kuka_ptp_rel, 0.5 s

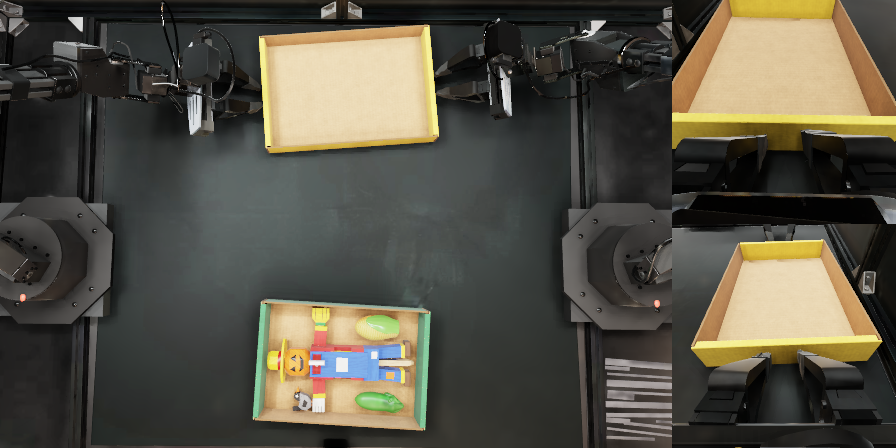R joints -71 24 36 -93 -57 36, 301 -171 30, -6 87 -48, 100 5 -3, 25. L joints 61 20 43 75 -48 -30, 275 141 30, 6 -87 -49, -100 -8 3, 24. Camera 1 3 847, 7 0 -100, 1 -100 0

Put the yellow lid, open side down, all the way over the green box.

R: PTP_REL {A1 4.11, A2 -14.81, A3 7.06, A4 -5.55, A5 1.06, A6 19.07}
R: GRIP(23.7)
L: PTP_REL {A1 -3.47, A2 -14.21, A3 4.36, A4 11.48, A5 2.20, A6 -23.05}
L: GRIP(23.5)
